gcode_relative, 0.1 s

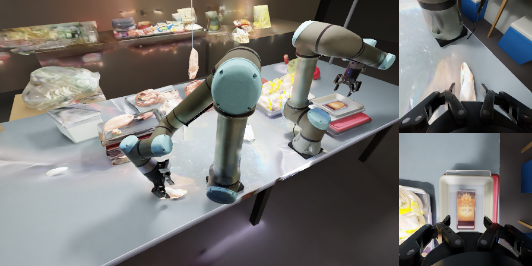R 132 -683 215, 0 1 -100, -100 5 0, 88. L 65 545 36, -23 -35 -91, -83 56 0, 70. Camera -483 666 813, 70 -35 -63, -45 -89 0

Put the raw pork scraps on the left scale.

T2 G91 G1 X-1.4 Y-1.8 Z-3.9 A0.0 B0.0 C0.0 S69.7
